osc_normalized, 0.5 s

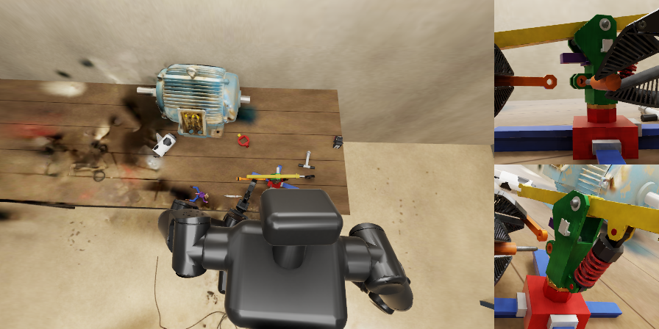R 229 -27 86, 68 64 -36, 1 -50 -87, 12. L 284 72 84, 93 -36 -2, 0 4 -100, 10. Camera 50 92 1179, 29 2 -96, 8 -100 0

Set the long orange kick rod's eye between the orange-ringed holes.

[0.013, 0.003, -0.001, 0.000, 0.000, 0.000, 1.00, 0.013, -0.006, -0.008, 0.000, 0.000, 0.000, 1.00]
